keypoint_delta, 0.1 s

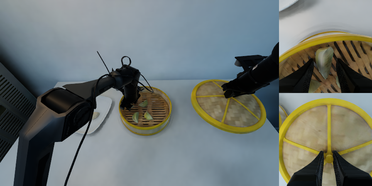R 329 355 318, -4 95 31, 99 1 10, 18. L -64 509 398, -7 99 10, 56 -4 82, 43. Camera 549, -3 73 69, 100 4 0

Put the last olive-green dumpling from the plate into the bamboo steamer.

R500500500518500502482500498 L498481494503498502507500510
